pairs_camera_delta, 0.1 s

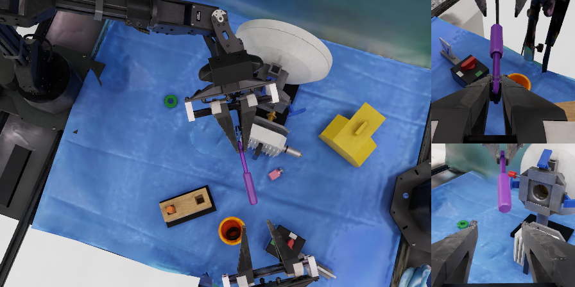R 70 144 645, -22 -95 23, 97 -22 3, 35. L 42 3 654, 21 97 15, -97 22 -4, 6. Camera 911, 0 -20 -98

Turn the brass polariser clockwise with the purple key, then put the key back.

R: position x=+1 y=-1 z=-6 rotation rx=-0.3 ry=-1.1 rz=-0.2 grip=+1 | L: position x=-1 y=+1 z=-4 rotation rx=-0.8 ry=-0.3 rz=+0.1 grip=-6
